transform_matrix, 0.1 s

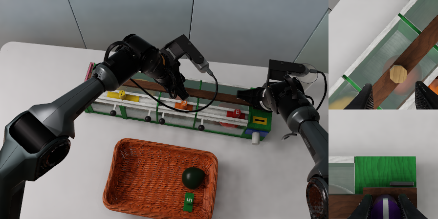R 449 -254 124, 42 -2 -91, -5 -100 0, 22. L 455 -8 167, 26 -27 -93, -75 -67 -2, 33. Camera 20 -35 939, 41 5 -91, 12 -99 0
right matrix: 0.906 -0.052 0.420 0.449 -0.046 -0.999 -0.025 -0.254 0.421 0.003 -0.907 0.124; gripper: 0.022
left matrix: 0.613 -0.745 0.263 0.455 -0.694 -0.667 -0.271 -0.008 0.378 -0.017 -0.926 0.167; gripper: 0.033

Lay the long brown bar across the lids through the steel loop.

right matrix: 0.906 0.088 0.414 0.448 0.085 -0.996 0.027 -0.254 0.415 0.011 -0.910 0.123; gripper: 0.010
left matrix: 0.613 -0.745 0.262 0.455 -0.694 -0.667 -0.272 -0.008 0.378 -0.015 -0.926 0.167; gripper: 0.034
